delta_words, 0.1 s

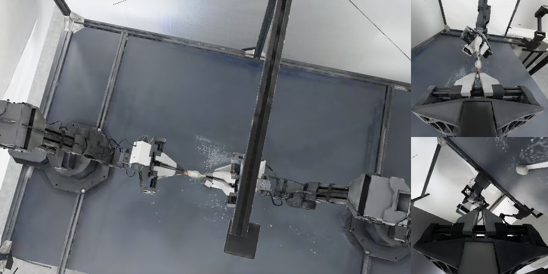R 3 1315 152, -97 14 19, -7 61 -79, 5. L -79 1320 167, 94 28 -19, -16 -11 -98, 4. Camera 1444, 0 98 20, 100 0 0

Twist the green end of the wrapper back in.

R down 1 tipaway 0 open 13 L close 4
